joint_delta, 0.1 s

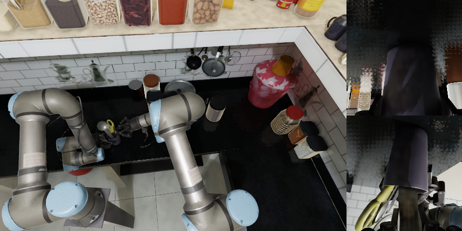R joints 114 -22 95 -187 -26 -253, 444 294 152, -20 88 -42, -95 -29 -15, 27. L joints 106 -13 122 -221 -150 -116, 441 338 70, 43 -76 -48, 87 50 0, 73. Camera -103 -50 1199, 55 0 -84, 4 -100 3

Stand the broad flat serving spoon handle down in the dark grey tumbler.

R500500500500500499520 L500500500500500500460
